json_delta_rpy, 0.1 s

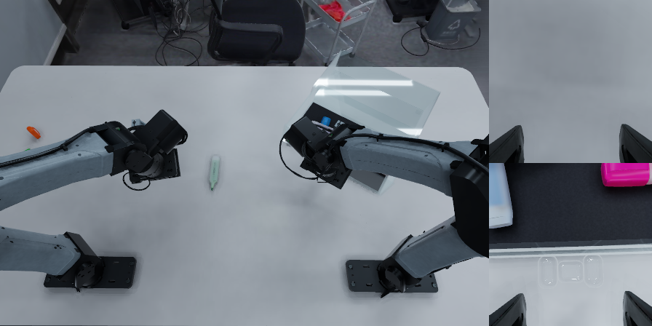R 263 -225 56, 37 -29 -88, -56 -83 3, 66. L 238 207 89, 36 8 -93, 19 -98 -1, 64. Camera -91 -9 733, 47 0 -88, 1 -100 0

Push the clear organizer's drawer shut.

{"right": {"position": {"x": 0.0, "y": 0.6, "z": 0.0}, "grip": 0.68}, "left": {"position": {"x": 0.2, "y": -9.8, "z": 0.3}, "rotation": {"roll": 0.0, "pitch": 0.1, "yaw": -0.8}, "grip": 0.66}}
